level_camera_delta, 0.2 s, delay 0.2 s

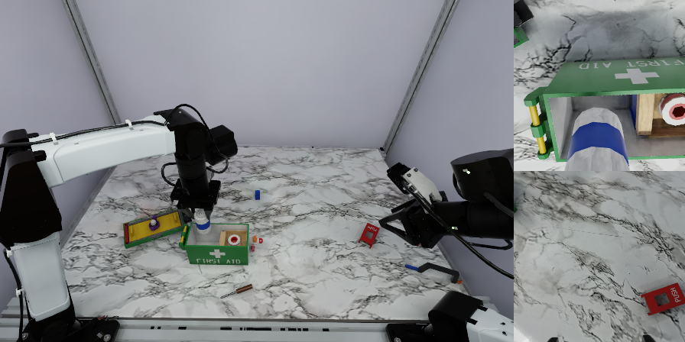R 285 406 334, -44 69 57, 80 1 60, 44. L -132 485 404, -1 100 1, 100 1 -6, 36. Camera 643, 1 65 76, 100 -1 0

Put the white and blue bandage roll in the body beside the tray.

R500500500500500500501 L498499492499496499464
